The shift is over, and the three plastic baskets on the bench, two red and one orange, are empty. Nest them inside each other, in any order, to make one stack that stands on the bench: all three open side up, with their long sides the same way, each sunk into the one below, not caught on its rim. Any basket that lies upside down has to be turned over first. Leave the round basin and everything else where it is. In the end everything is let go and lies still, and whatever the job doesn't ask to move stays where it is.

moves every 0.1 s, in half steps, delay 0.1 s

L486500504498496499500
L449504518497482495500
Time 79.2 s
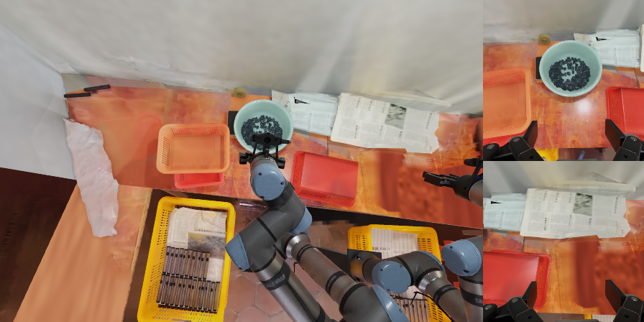C575 R671706289504588548599502488087 L517704308504588547599503487087

L390508534493460487500
L314518548488434477500
L235530553485408467500
L274528541489422473500
L218544527486406466500
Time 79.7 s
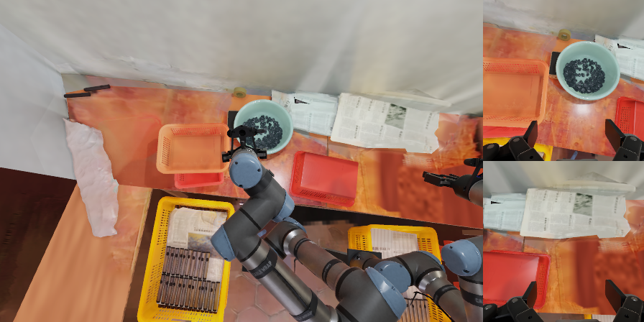C575 R671706289504588548599502488087 L494706314500590543598492516087

L287534513490428477500
L223554492488410470500
L285544486490430477500
L218568457490408468500
L281556459493428477500
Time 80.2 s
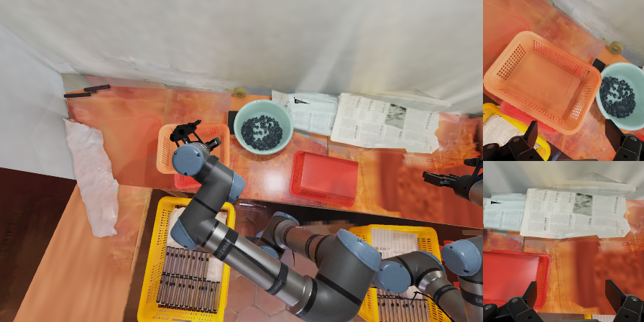C575 R671706289504588548599502488087 L461712315497593537583482552087

L219582424491408470500
L283566435493428477500
L233592394493410471500
L297574410495432478500
L260598370494416472500
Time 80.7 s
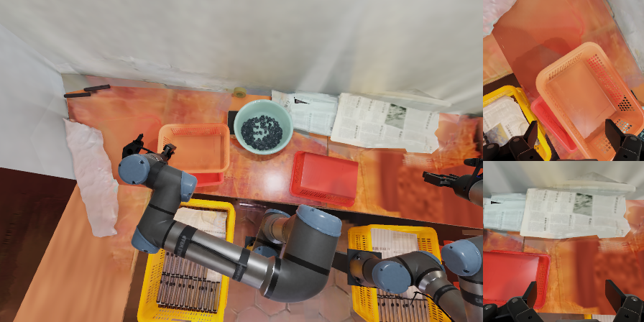C575 R671706289504588548599502488087 L421724304495595531547475584087

L320576395496436479500
L295596362496424476500
L296606342497422475500
L338588369496436479500
L354586369497440482500
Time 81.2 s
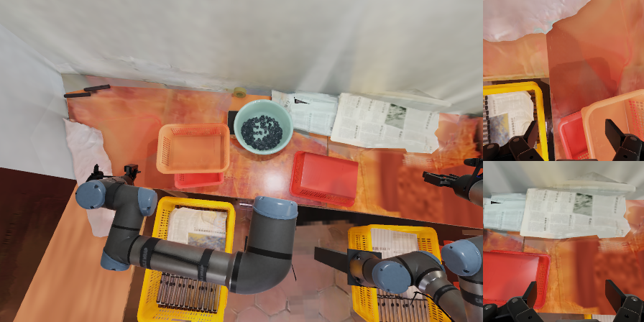C575 R671706289504588548599502488087 L391738285496596527509473596087

L391568396497454485500
L425548427498468490500
L454530452499480494500
L475516474500490497500
L487508487
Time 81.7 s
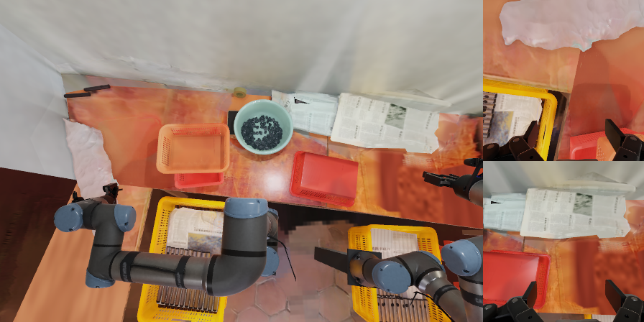C575 R671706289504588548599502488087 L378746273497597526489474596087

L492504494
L495502496
hold
hold
hold
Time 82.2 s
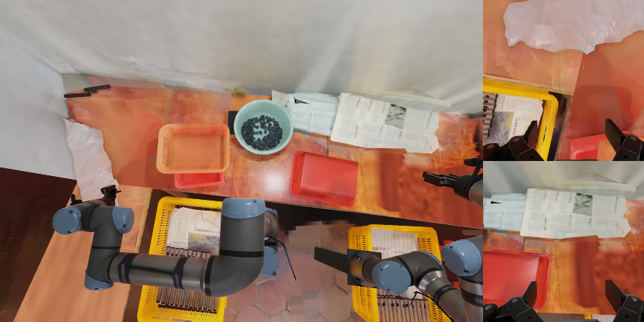C575 R671706289504588548599502488087 L377747272497597526488474596087

hold
R497504507
R483516530496500502500
R464536564489500504500
R438566605482502506500
R412596640475502508500
R386632670471504510500
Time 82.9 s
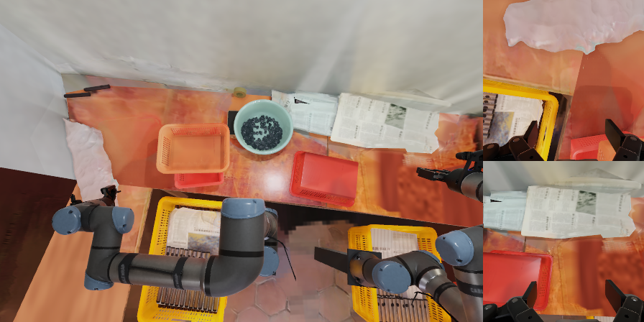C575 R668711295503590544599503488087 L377747272497597526488474596087

R406612638477502507500
R389642647474504507500
R374674650469504506500
R396644619475504505500
R378682625471506505500
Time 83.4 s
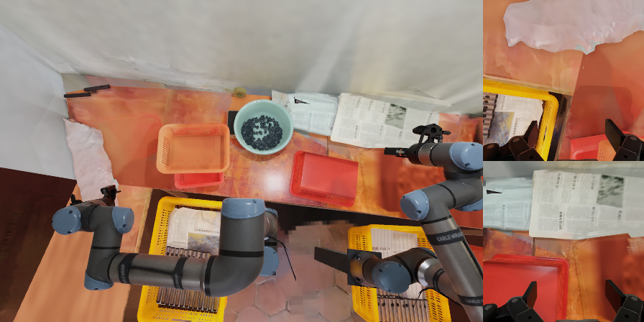C575 R650733320500596529599505485087 L377747272497597526488474596087

R367712619468506505500
R392676592475506503500
R383704588472506503500
R380720575472506500500
R406678555477504500500
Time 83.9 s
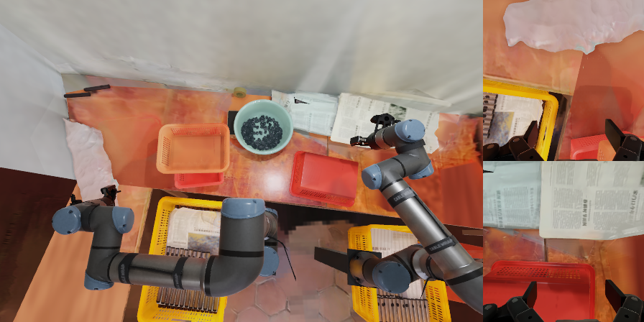C575 R633761335499599515598504481087 L377747272497597526488474596087

R405690547477506500500
R413684535477506500500
R420674525478506498500
R435642517483504499500
R456598510488502498500
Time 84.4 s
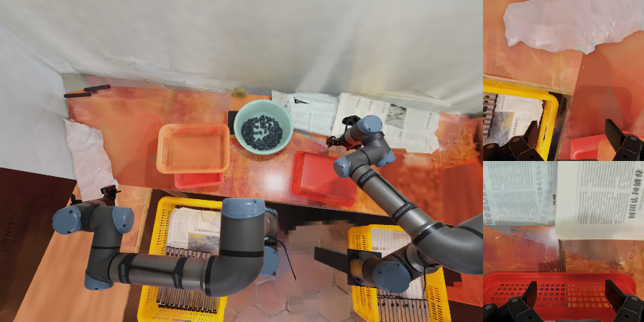C575 R619789341500600503598501478087 L377747272497597526488474596087

R473558504493502499500
R485530503
R493514502
R496506502
R496504502
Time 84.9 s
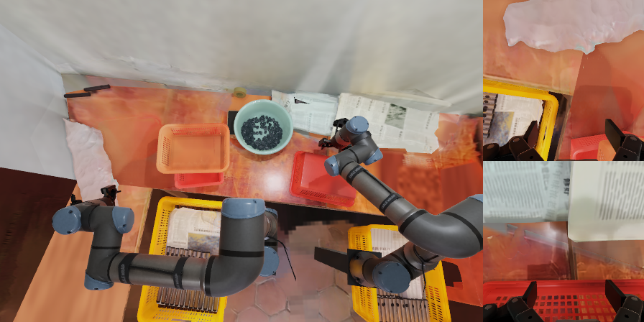C575 R616796341500600500597500478087 L377747272497597526488474596087

hold
hold
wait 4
R499498489
R496500476
R492500465
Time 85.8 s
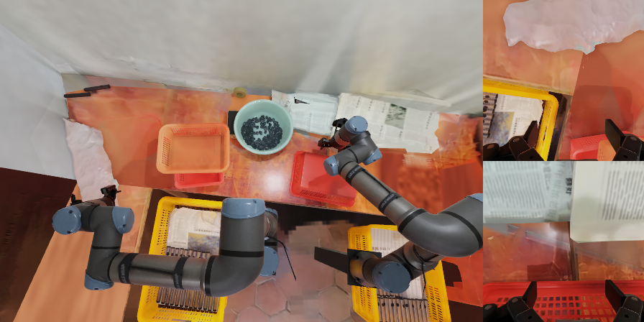C575 R616796342500600500597500477087 L377747272497597526488474596087

R491500457
R489500453
R493500461
R491500460
R493500458
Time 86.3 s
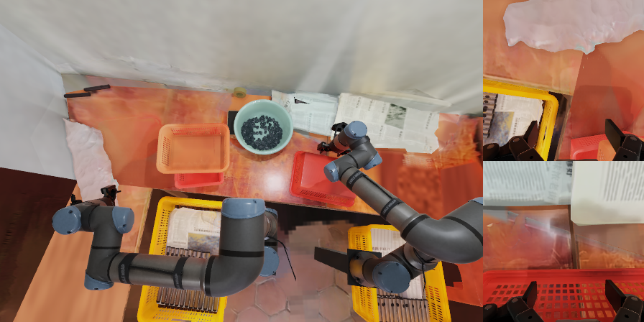C575 R614796336500600500597500477087 L377747272497597526488474596087

R490500456
R489500453
R491500451
R493500461
R491500460
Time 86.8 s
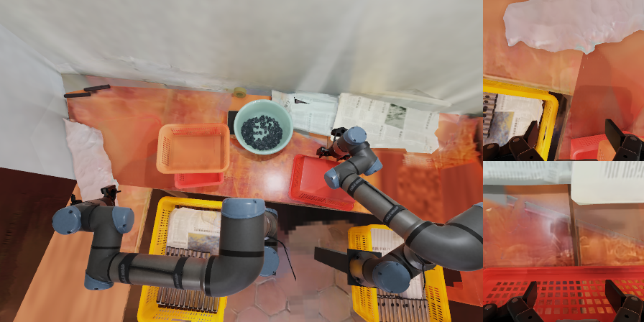C575 R613796329500600500597500477087 L377747272497597526488474596087

R491500460
R490500456
R489500453
R491500451
R493500461
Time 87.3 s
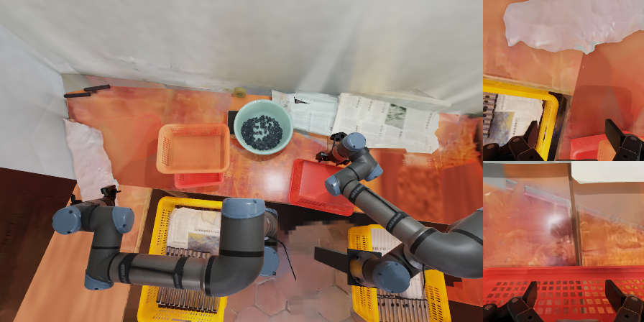C575 R611796324500600500597500477087 L377747272497597526488474596087

R493500458502498501500
R493502458
R491502454
R489502453
R489500450
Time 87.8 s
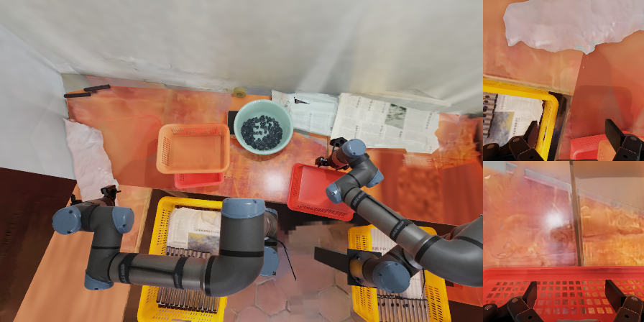C575 R610797318500600500598500478087 L377747272497597526488474596087

R491500460
R496488473
R499476486
R501466493
R503466497
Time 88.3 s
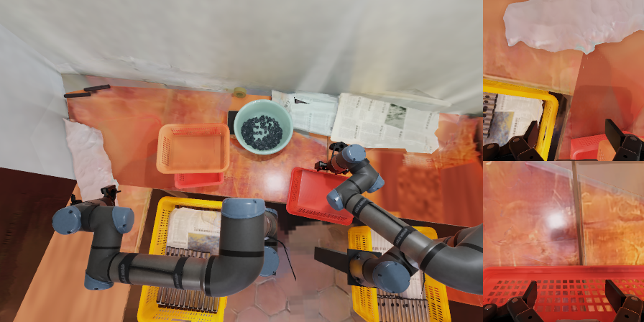C575 R609796313499600500598501478087 L377747272497597526488474596087

R500460500
R500456500
R500454500
R501450498
R501450498
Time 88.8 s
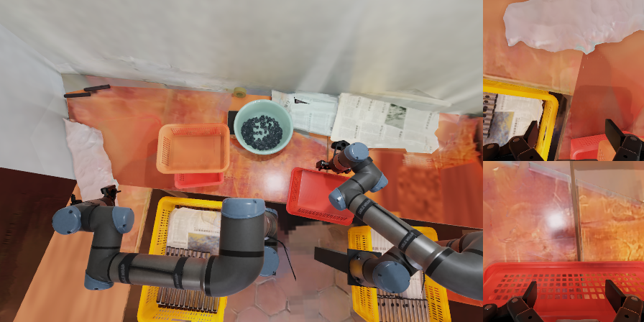C575 R609789312500600500598500478087 L377747272497597526488474596087

R501448498
R501448498
R500460500
R500472500
R500484500
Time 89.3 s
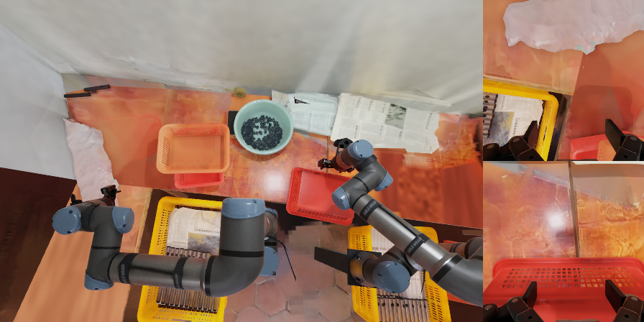C575 R609783312500600500598500478087 L377747272497597526488474596087

R500490500
R501494498
hold
hold
hold
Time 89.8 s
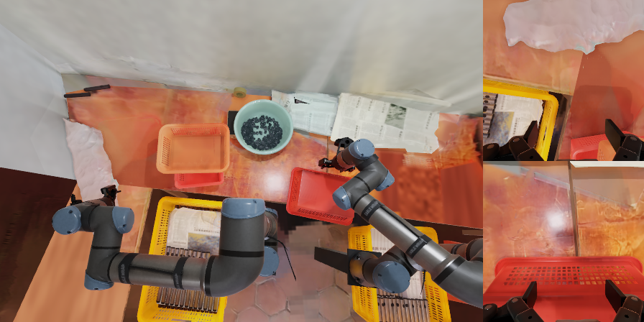C575 R609781312500600500598501478087 L377747272497597526488474596087

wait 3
R497502495500498497500
R488498480499494494500
R475494454499484489500
R464488424498474483500
R453482393499462476500
R449476366500450469500
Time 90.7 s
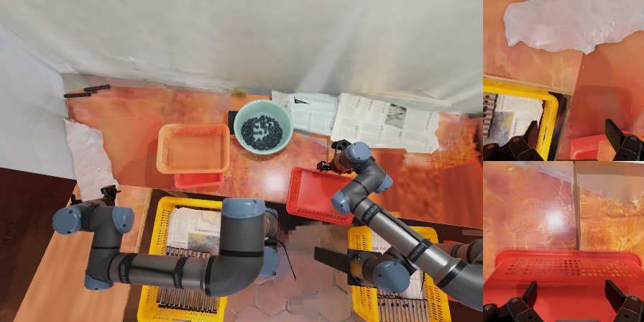C575 R606780308503600500599497484087 L377747272497597526488474596087

R451470344502440463500
R461464332504430457500
R473462326509422454500
R488458331513414452500
R502458342519408451500
